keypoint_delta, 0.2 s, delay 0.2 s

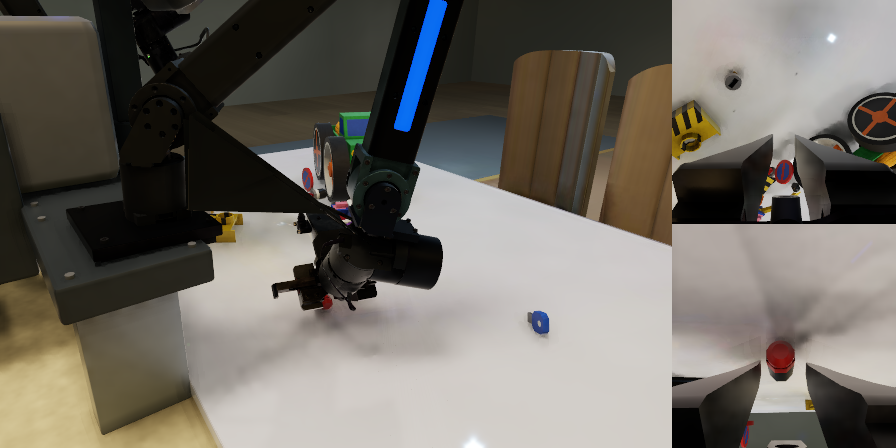R -16 358 612, -25 71 66, -94 -1 -34, 32. L -306 159 1044, 34 91 26, 34 -37 87, 18. Camera 383, 0 37 93, 100 0 0

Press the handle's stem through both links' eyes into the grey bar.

R498510508506501502498501500 L500500500498502496501499504
